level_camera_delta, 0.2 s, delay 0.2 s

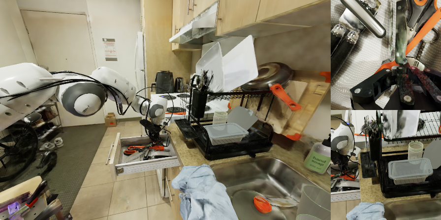R -86 539 731, -19 97 -11, -62 -3 78, 5. Camera 432, 0 35 93, 100 -1 0

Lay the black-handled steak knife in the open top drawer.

R495497494497498498495
